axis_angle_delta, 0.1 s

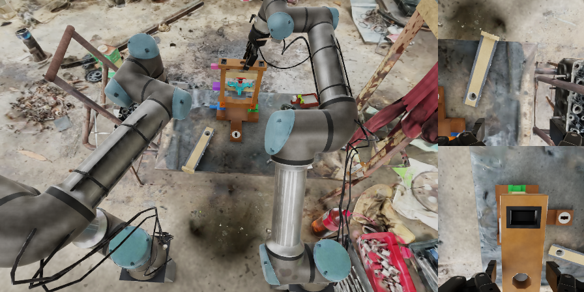R 746 -35 315, 1 26 -97, -100 1 0, 64. L 488 270 303, 20 0 -98, -3 100 -1, 82. Camera -135 47 1015, 54 1 -84, 6 -100 2

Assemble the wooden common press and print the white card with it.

right position: -0.1 -0.4 1.2; gripper: 4.0
left position: 0.0 0.0 0.0; rotation: -0.24 0.95 0.18 0.1
